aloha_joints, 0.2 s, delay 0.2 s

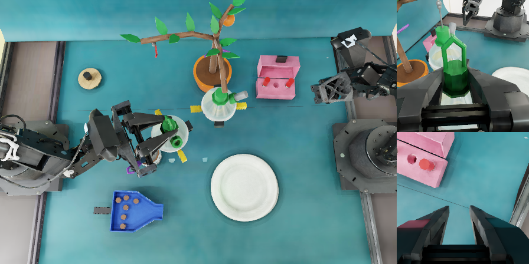R joints -45 -33 63 -12 39 34, 169 -327 102, 35 17 -92, 33 -94 -5, 25. L joints -15 -11 54 -57 -48 41, 31 69 224, 41 -90 -16, -91 -41 -4, 24. Camera -138 11 796, 26 0 -97, -1 -100 0
[-0.256, -0.199, 0.949, -0.991, -0.833, 0.708, 0.37, -0.787, -0.581, 1.103, -0.203, 0.681, 0.602, 0.38]

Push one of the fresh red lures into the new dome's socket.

[-0.261, -0.198, 0.937, -0.978, -0.843, 0.705, 0.00, -0.804, -0.153, 0.722, -0.050, 0.924, 0.777, 0.38]
